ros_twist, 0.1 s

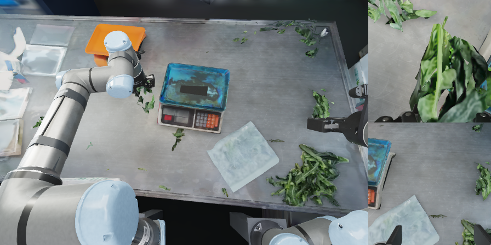R 371 -363 419, 47 0 -88, 0 -100 1, 88. L 596 236 188, 0 0 -100, 32 -95 0, 53. Camera 169 -7 942, 35 7 -93, 3 -100 -6

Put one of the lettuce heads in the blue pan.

right_twist: {linear: {x: 0.000, y: 0.000, z: 0.000}, angular: {x: 0.00, y: 0.00, z: 0.00}}
right_gripper: {position: 0.088}
left_twist: {linear: {x: 0.157, y: -0.207, z: 0.010}, angular: {x: 0.00, y: 0.04, z: -0.81}}
left_gripper: {position: 0.054}
